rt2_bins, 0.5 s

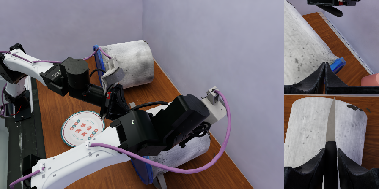R 564 -284 299, 79 31 -53, 17 -94 -29, 17. L 423 -202 309, 74 -66 -15, -59 -74 33, 0. Camera 319 -508 786, 26 60 -75, 92 -40 0

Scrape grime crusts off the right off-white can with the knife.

0 123 122 137 120 117 126 255 128 129 128 129 128 128 255
